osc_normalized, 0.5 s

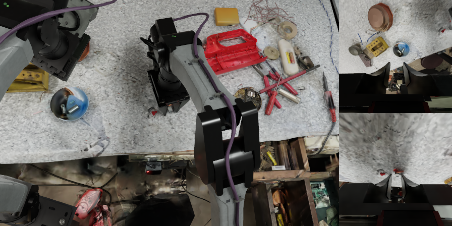R 344 -10 13, -1 -1 -100, 57 -82 0, 28. L 285 243 175, 35 2 -94, -19 -98 -9, 40. Camera -2 -3 843, 37 -1 -93, 28 -95 13

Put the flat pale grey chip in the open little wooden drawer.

[0.016, -0.002, 0.049, 0.009, -0.033, 0.000, 0.56, 0.000, 0.000, -0.011, 0.000, 0.015, 0.000, 0.08]
